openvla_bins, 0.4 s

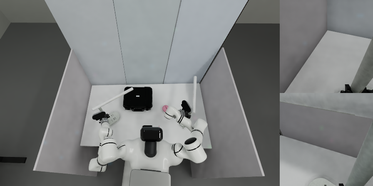R 413 183 1337, 63 14 77, 37 81 -45, 21. L -309 193 1368, -25 -21 94, 92 -35 17, 21. Camera 1473, -1 -49 -87

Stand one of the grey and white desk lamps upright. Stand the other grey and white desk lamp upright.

128 129 129 128 126 129 174 128 128 129 129 128 128 172
